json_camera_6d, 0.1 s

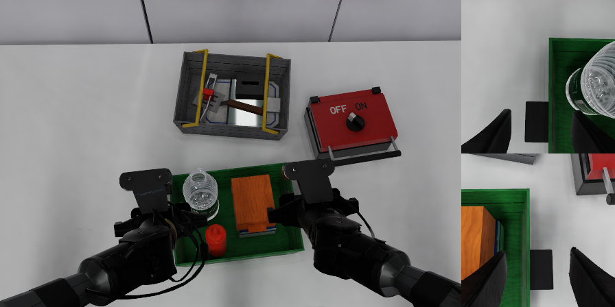R 126 74 863, -7 -22 97, 99 -11 5, 47. L -113 102 852, -6 -11 99, 99 -11 5, 44. Camera 924, 0 -43 -90
{"right": {"position": [0.126, 0.074, 0.863], "rotation": [-0.095, -0.969, -0.227, 0.993, -0.109, 0.051], "gripper": 0.047}, "left": {"position": [-0.113, 0.102, 0.852], "rotation": [-0.104, -0.987, -0.119, 0.993, -0.110, 0.046], "gripper": 0.044}}

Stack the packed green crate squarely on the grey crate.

{"right": {"position": [0.126, 0.078, 0.871], "rotation": [-0.100, -0.969, -0.226, 0.993, -0.113, 0.046], "gripper": 0.042}, "left": {"position": [-0.113, 0.106, 0.860], "rotation": [-0.107, -0.987, -0.118, 0.993, -0.113, 0.043], "gripper": 0.044}}
